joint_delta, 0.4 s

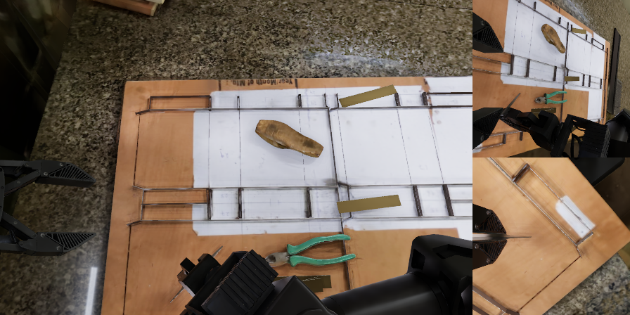R joints -54 -24 98 -138 46 57 79, 209 92 59, 8 34 -94, 58 75 32, 7. L joints -71 117 -76 -143 61 13 -48, 276 225 248, 20 -74 -64, -97 -26 0, 72. Camera 170 6 776, 37 5 -93, 12 -99 0

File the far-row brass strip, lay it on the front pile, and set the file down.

R477552554543542499515493 L500500500500500500500501
